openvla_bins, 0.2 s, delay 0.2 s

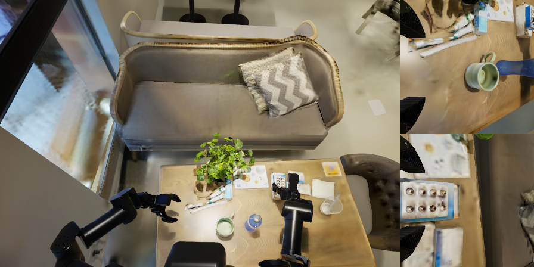R 476 303 1431, 6 -13 99, 100 6 -5, 78. L -117 402 1277, 65 43 62, -10 87 -49, 85. Camera 1504, -2 -50 -87

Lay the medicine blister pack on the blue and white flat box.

126 122 97 126 128 129 248 128 128 128 128 128 128 207
